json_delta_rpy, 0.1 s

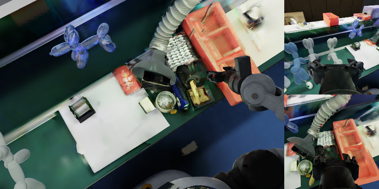R 339 -440 212, 58 -17 -80, -33 -94 -3, 68. L 303 463 297, 75 -30 -59, -38 -93 0, 102. Camera 108 46 1233, 28 -18 -94, -55 -84 0

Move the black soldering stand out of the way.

{"right": {"position": {"x": 2.2, "y": 9.2, "z": -6.3}, "rotation": {"roll": -0.2, "pitch": 1.5, "yaw": -3.2}, "grip": 0.59}}
